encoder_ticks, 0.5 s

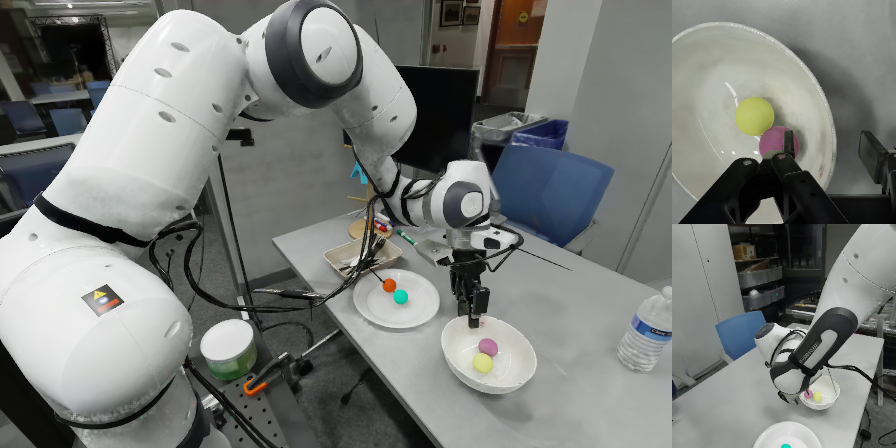R joints 23 45 -20 -102 -3 134 36, 601 -11 73, -16 -30 -94, 43 84 -34, 52. Camera 92 -327 641, 44 75 -50, 85 -53 -6
2310,2560,1817,883,2015,3572,2462,52

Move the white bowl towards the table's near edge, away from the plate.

2299,2570,1824,883,2025,3599,2453,0
